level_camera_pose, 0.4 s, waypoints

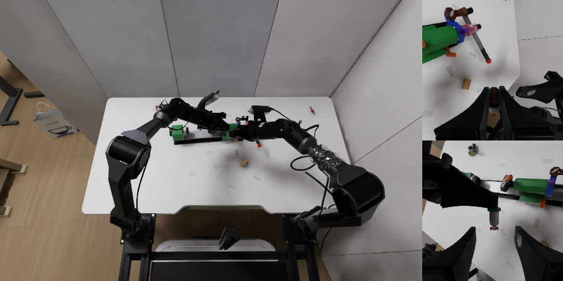R 100 782 432, -57 75 34, 82 48 33, 49. L 58 807 476, 82 57 0, 57 -81 -17, 12. Camera 1012, 0 89 46, 100 0 0
R525695358443575534582548533049 L515702369582557500557419483012

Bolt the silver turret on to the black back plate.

R525695358443575533581548533051 L515700369583556500555418481000
